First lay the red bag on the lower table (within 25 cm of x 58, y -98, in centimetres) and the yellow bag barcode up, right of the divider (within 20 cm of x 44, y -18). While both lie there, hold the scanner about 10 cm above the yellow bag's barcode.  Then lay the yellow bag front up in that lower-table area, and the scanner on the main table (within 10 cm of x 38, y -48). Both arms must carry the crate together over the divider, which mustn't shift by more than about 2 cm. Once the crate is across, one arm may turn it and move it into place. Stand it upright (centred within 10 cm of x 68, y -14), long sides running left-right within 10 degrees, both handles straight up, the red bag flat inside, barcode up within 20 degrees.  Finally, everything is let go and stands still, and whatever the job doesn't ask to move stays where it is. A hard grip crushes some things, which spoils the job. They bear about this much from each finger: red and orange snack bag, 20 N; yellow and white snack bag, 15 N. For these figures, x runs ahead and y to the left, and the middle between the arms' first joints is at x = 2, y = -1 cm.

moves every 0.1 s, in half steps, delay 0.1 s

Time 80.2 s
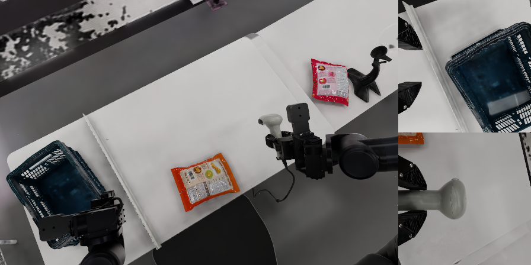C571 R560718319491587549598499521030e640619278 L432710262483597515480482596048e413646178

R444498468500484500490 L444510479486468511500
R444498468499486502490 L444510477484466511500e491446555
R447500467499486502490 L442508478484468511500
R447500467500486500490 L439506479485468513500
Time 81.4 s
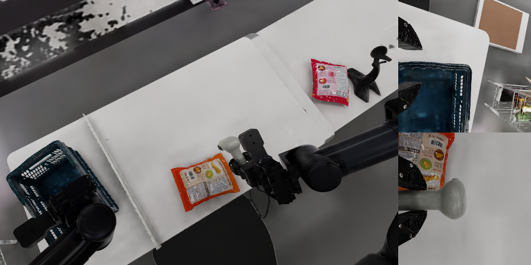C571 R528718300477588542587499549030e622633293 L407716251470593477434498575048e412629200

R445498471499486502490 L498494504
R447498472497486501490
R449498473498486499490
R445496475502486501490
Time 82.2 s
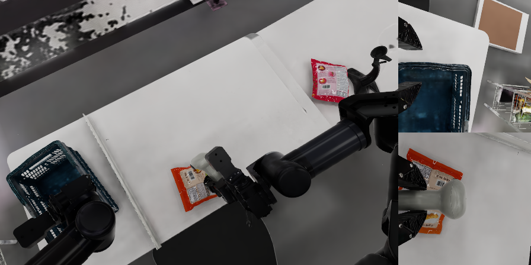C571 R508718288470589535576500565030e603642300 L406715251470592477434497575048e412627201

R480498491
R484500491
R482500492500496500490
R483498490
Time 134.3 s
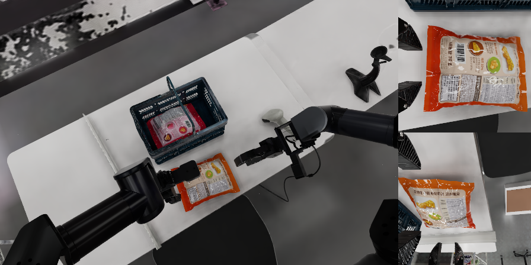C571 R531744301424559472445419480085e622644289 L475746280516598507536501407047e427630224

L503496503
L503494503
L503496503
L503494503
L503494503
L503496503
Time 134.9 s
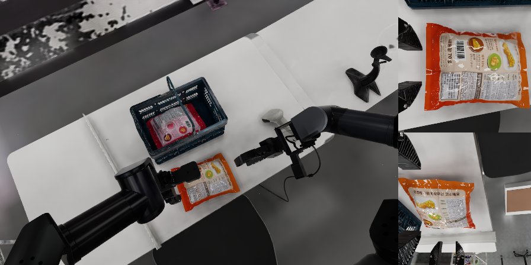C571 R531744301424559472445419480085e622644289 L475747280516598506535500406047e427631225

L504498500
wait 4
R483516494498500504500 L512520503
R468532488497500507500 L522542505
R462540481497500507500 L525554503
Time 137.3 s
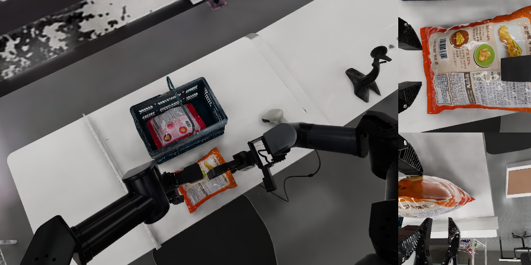C571 R507751291418547469455412484073e609657289 L477755280516598506535500406047e430639224

R497498503499500502494 L491484500
R498500504500500500494 L490484502
R499498502500500500494 L493490501
R497498501500500500494 L495496502
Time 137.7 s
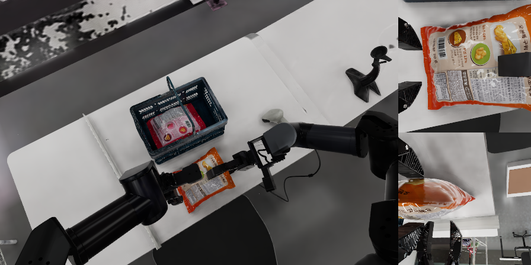C571 R506750291417547469456412484065e608658289 L477752279517598506535500406047e428637223

R497498501500500500494 L497498501
R499498502500500500494 L497498501
R500498500500500500494 L497498501
R498500499500500500494 L495498502
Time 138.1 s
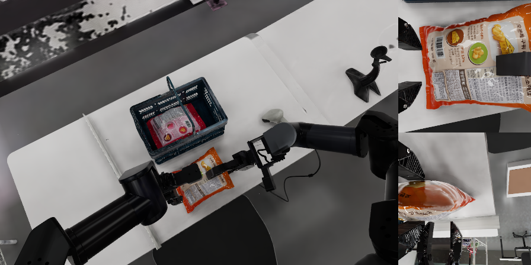C571 R506750292417547469456412484059e608658289 L477752279517598506535500406047e428637223

R500500500500500500494 L497498501
R500500500500500500494
R500500500500500500495
R500500500500500500495
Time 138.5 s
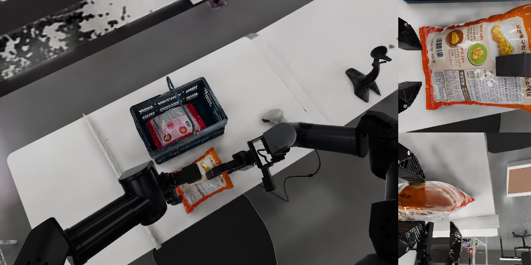C571 R506750291417547469456412484056e608658289 L476752279516598506535500406047e428637223

R500500500500500500507
R513468506503496497505 L485482493
R525434513507492494500 L472464485
R531432523511494490500 L464458488
R533450524514496484500 L470460489
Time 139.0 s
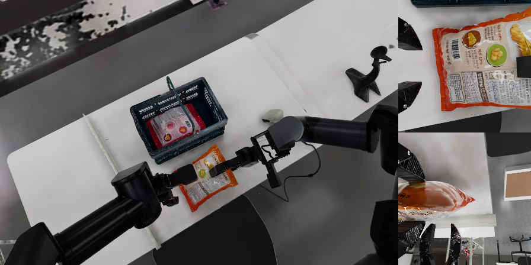C571 R510743293420552469453414480056e613651290 L472747278516598507535500406047e424634220

R539460520513496482500 L470464500501486492500
R538460523513496482500 L470468508501472483500
R537462525513496482500 L468472518503468479500
R537462525513496482500 L470474522503468479500
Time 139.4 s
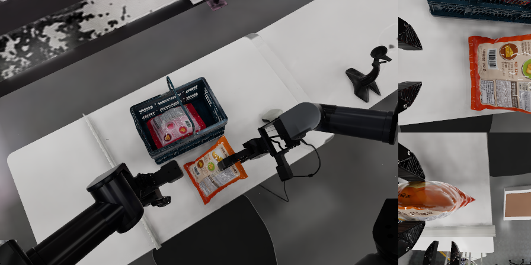C571 R518735298429565472441424471056e621641291 L466740278523597509547497412047e418630213

R537462525513496480500 L468474523502466481500
R537462525513496480500 L467474525502466481500
R537460525513496482500 L468474523502466481500
R539462526514498482500 L466476522502466481500e487518461
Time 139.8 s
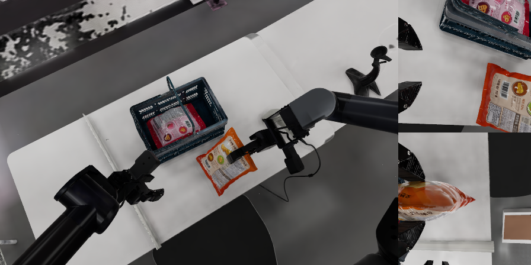C571 R526729303440576477432436464056e624634291 L461735282533593516564491423047e415631206

R539462526515498481500 L468476523502466481500e490520463
R538464523513496480500 L469478521503466479500
R536464527513496482500 L469478525502466481500
R538464528513496482500 L470480528502466481500
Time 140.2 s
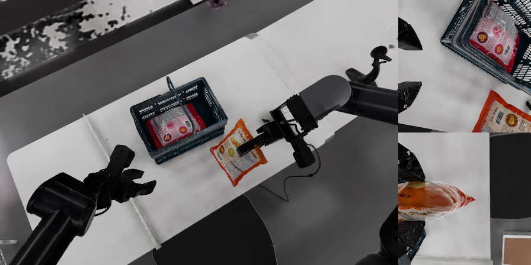C571 R534722308453587484424451457056e628628290 L455729286540588527579482441047e412634199

R538466528513496480500 L474480530502468481500
R537468530513498480500 L472482529502466481500
R539470531513498482500 L475484532502466481500
R540472533515496481500 L474486534502466481500
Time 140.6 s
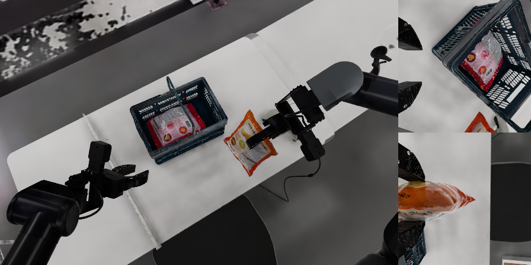C571 R544715315469595492418469451056e629624290 L449724293545580540588469464047e412636195

R540472533514492482500 L477486536502466481500
R536472532515490485500 L477488536502466481500
R540476538516490483500 L481490538502468481500
R540478538516488483500 L482492540502468481500
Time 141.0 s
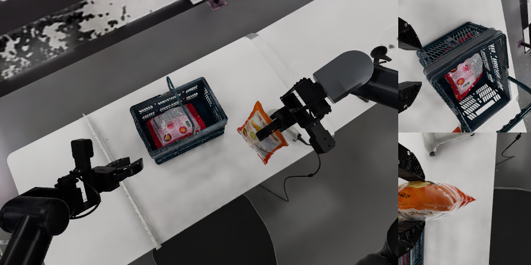C571 R552710320480598500418483445056e629622290 L446721300545574550589458483047e412638193

R539478540515490485500 L487492544502466481500
R539478540515490485500 L487494543502466481500
R543482541516490483500 L487494543502468481500
R542482543516490483500 L487496543500468480500e517536501
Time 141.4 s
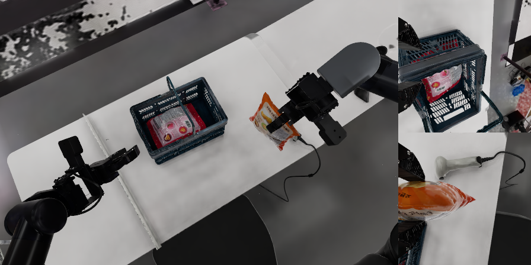C571 R560706328492599510422500437056e629621290 L442718309541567562584446504047e413642193

R540484542515490485500 L489494543502468481500e517538501
R538486541515490485500 L489494543503466479500
R542490539516490483500 L489494543503466479500
R541492540516488483500 L489494543500468480500
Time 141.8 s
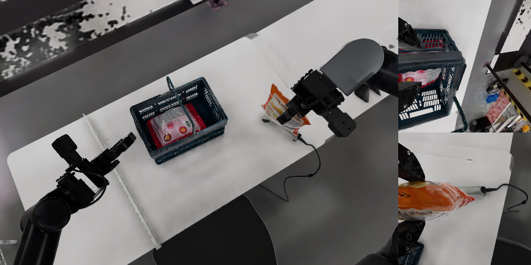C571 R570703337504597522429518432056e629620290 L439716319532560573570433524047e417649193

R542494539514488484500 L494500524500482489500
R540494538515490487500 L499502506502494496500
R540498538514490489500 L499504497
R544500535513488490500
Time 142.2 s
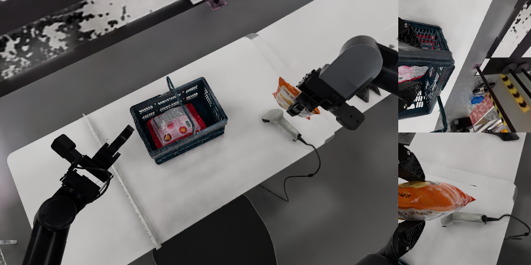C571 R579702346512593534437533430056e629619290 L438715324528558577562428531047e418652194

R544504533512488492500
R544506533512488492500
R544508533512488492500
R545512531510488492500
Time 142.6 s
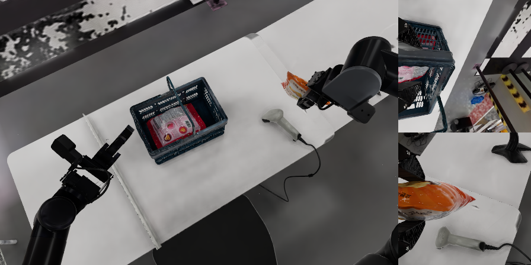C571 R588702354513589544446544428056e633617287 L438715324528558577562428531047e418652194

R546516529510488492500
R544518529512488492500
R545522527511488490500
R545524527511488490500
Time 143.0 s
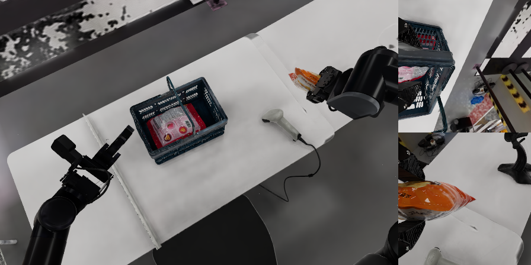C571 R597704362514583553455553428056e637615282 L438715324528558577562428531047e418652194

R543526526510488492500
R546528525510490492500
R546530525510490492500
R548532526510490492500
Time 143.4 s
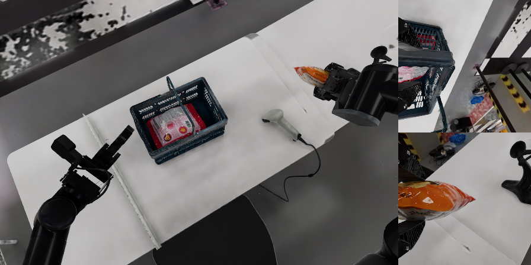C571 R604708369513577562464562430056e639615280 L438715324528558577562428531047e418652194

R547534523508494493500
R547536523506496496500
R543538526506496496500
R544540524507496494500
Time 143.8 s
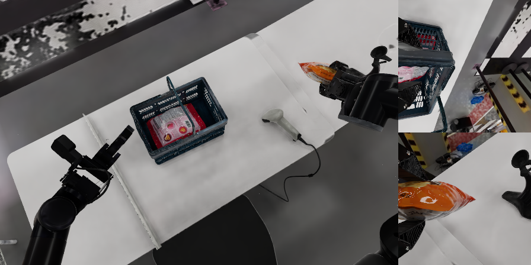C571 R612714375512572568470568433056e639615279 L438715324528558577562428531047e418652194

R540542522507496494500
R541544521506496496500
R540546522508496497500
R543546521509496495500
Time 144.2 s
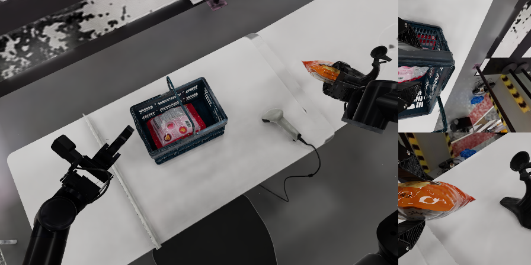C571 R619722381511568573473572436056e638619280 L438715324528558577562428531047e418652194

R541546521507494494500
R541546521507494494500
R543546521509496495500
R541546521507496494500
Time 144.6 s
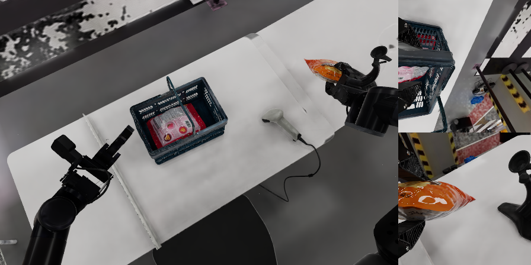C571 R626730386509563577477577440056e635625283 L438715324528558577562428531047e418652194

R539542520507496494500
R534534517506496496500
R530530511504498495500
R520516505
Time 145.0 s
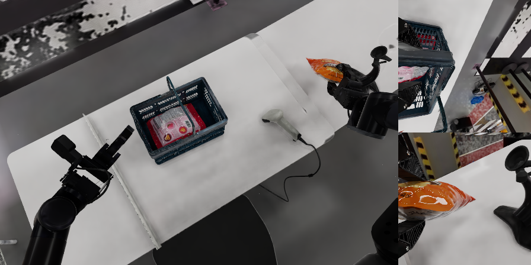C571 R631737390508559580480580443056e632632285 L438715324528558577562428531047e418652194

R514514504501498498500
R513514506503496499500
R515516505
R514514504502498496500
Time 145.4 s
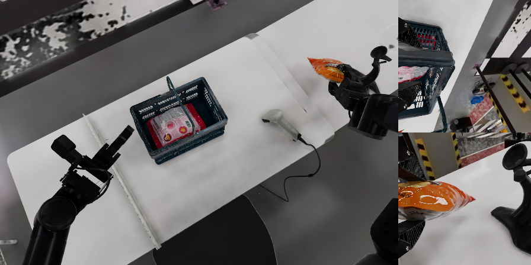C571 R634740392507557582481581445056e630636285 L438715324528558577562428531047e418652194

R512512503
R512514503502498496500
R514514504
R508510501
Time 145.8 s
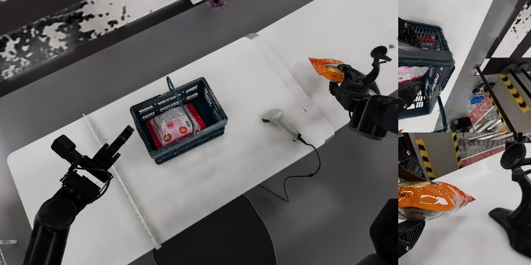C571 R636742393507556582483582446056e628639286 L438715324528558577562428531047e418652194

R507504499
R503502497
R502502496
R502502496
R502502496
hold
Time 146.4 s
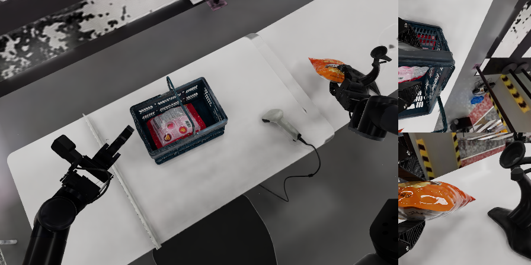C571 R636743394508556583483582446056e627640286 L438715324528558577562428531047e419652194

hold
hold
R495514520499512502500 L516518509
R489526539497526503500 L530534516
R477530542498522504500 L541542516
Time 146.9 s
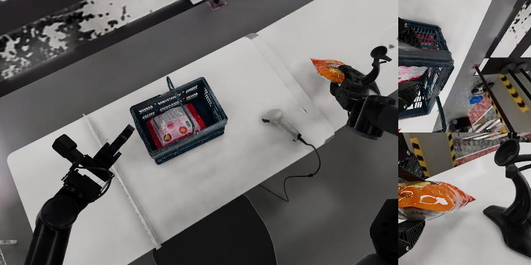C571 R637746395513557581481582445056e624643287 L440717325528557577562428531047e419653195

R484530535499516502500 L535540514497502501500
R503524517500510500514 L532522517
R502512510502504501506 L532506517
R505502502500502500511 L528484515
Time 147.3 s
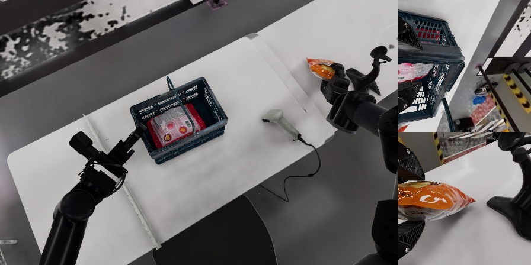C571 R634752400519558579475581447061e613652290 L447722328528558576562428531047e423656199

R500500500499500502507 L528470510497502501500
R492506494499500502509 L532456517496504505500
R487516485500500500505 L534448522494504508500
R479528473 L538446523493506510510
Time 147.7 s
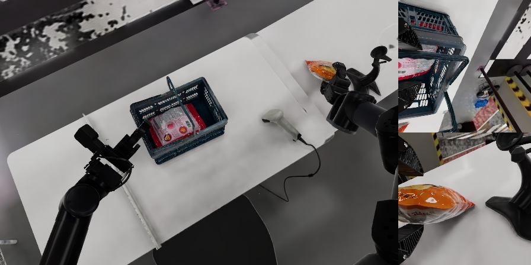C571 R634752400520558579475581447071e613653290 L452717331527562574564431534047e424655202

R476536465 L539450522491506511510
R475540458 L540456524491506511514e516488542
R478540455 L543458526491506511509e521490547
R478534451 L542466528491506511513
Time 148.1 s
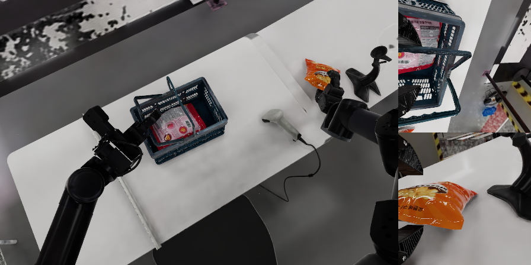C571 R630759393520557579475581447072e614653289 L460709334525569568571439536059e426652210

R480526447 L542468530491506511509
R473514442 L544476529488504512513
R467510432494498504500 L547480528488504512509
R466486439494498504500 L540486524491504511509
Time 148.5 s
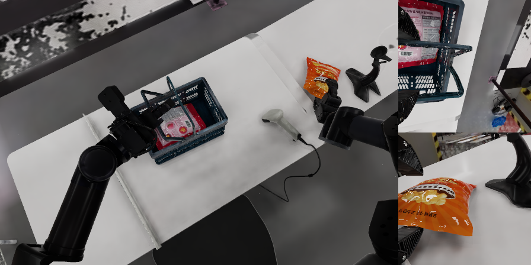C571 R628759385521556580475583449071e619650287 L470703340521576561577448538073e431648220

R472464450495498502500 L530492520491502509505
R477442468 L528496517491502509500
R485458485 L519496511495502506500
R488486492 L519498511496502505500
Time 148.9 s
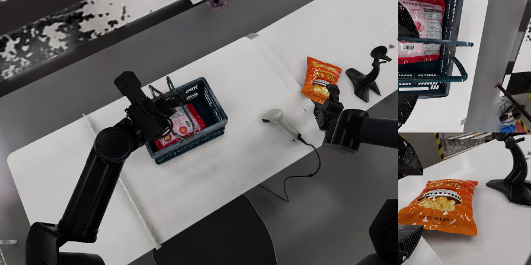C571 R624752376520558579475581447072e627641286 L477702344517581556580455539079e438644229

R495498498 L522500514493500506500
L532498517496502505500
L527498514
L516502509
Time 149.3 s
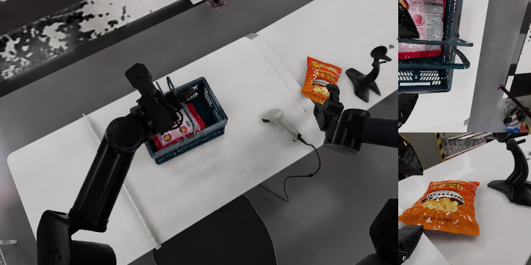C571 R623751375519558579475581447072e628639286 L482701346516583554582458540079e443642233

L514500508497500501500
L499498502
L486494496
L468474488
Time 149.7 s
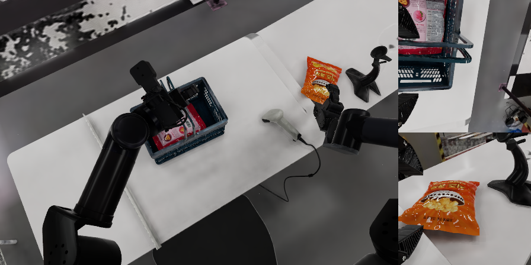C571 R623751375520558579475581447072e628639286 L484702347516584553582459541079e444641235

L462450483e459472484
L469452491e466472487
L468456488
L467454476
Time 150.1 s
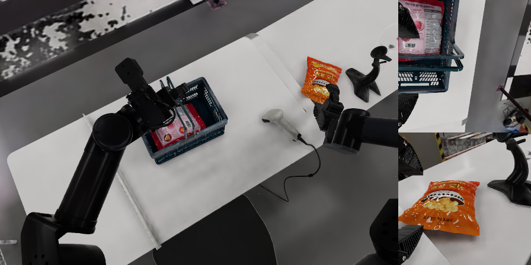C571 R623751375520558579475581447072e628639286 L477694344516584552582459541079e438638232

L469460486
L470476484
L466486474
L453488472
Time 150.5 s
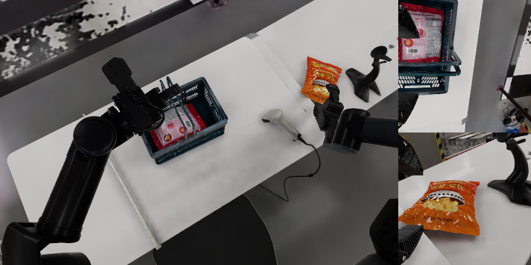C571 R623751375520558579475581447072e628639286 L471688340516584553582459541079e433636228

L467490476
L475492478
L486496487
L489498491
